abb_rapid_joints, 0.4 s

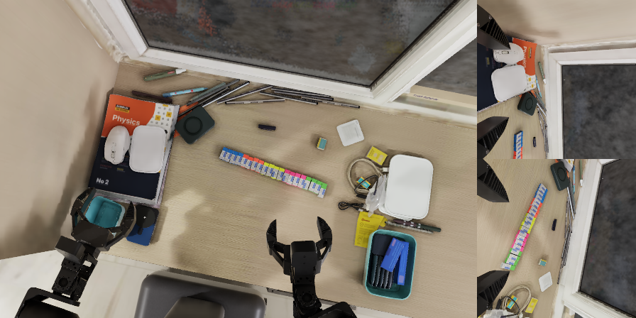R joints 11 -19 -13 -158 -50 89 -21, 386 -212 156, 77 16 -61, 25 -97 6, 94. L joints 46 12 6 -148 12 22 -2, 363 225 146, 95 -15 -26, -16 -99 2, 94. Camera 360 -81 1178, 13 3 -99, 19 -98 0
T_ROB_R: MoveAbsJ [11.2,-18.9,-13.0,-157.5,-50.4,88.5,-20.8], vmax, fine, tool0;
T_ROB_R: g_MoveTo 94.4;
T_ROB_L: MoveAbsJ [45.9,11.8,6.3,-147.9,11.7,22.5,-2.3], vmax, fine, tool0;
T_ROB_L: g_MoveTo 94.4;

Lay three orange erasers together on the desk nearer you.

T_ROB_R: MoveAbsJ [-42.0,-40.7,35.0,-116.3,-89.6,89.3,-39.8], vmax, fine, tool0;
